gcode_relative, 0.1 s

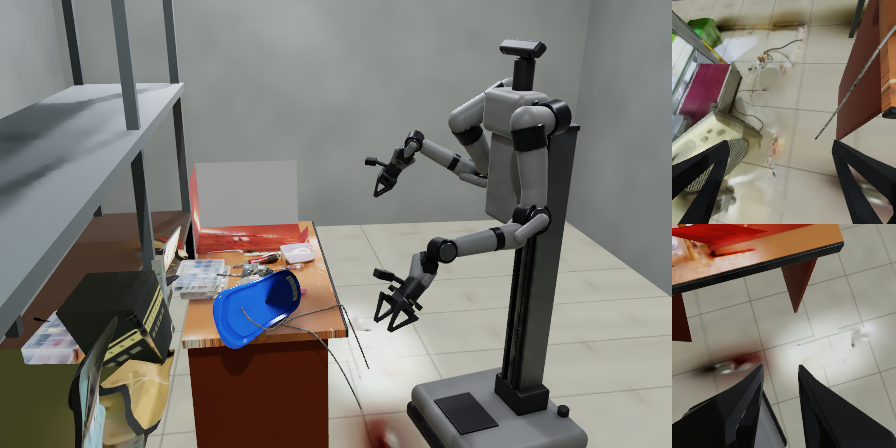R 293 -467 178, 48 -25 -84, -44 -90 1, 30. L 583 293 79, 73 15 -67, -1 -98 -22, 89. Base. Camera 1130 1519 836, -30 -89 -34, -95 32 0

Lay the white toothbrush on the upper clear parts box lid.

T1 G91 G1 X0.0 Y0.0 Z0.0 A0.0 B0.0 C0.0 S29.3
M100 (base) 4.8 1.5 0.5
